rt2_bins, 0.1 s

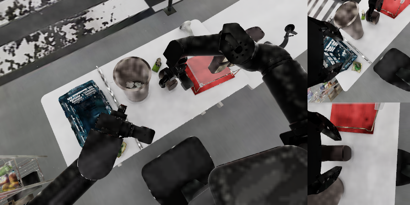R 502 -200 52, 4 0 -100, -2 100 0, 97. L 399 164 276, 27 2 -96, -60 79 -15, 88. Camera 208 104 956, 25 -16 -95, -54 -84 0

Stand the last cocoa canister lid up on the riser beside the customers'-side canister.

0 128 128 123 128 128 128 12 128 128 128 128 128 128 20
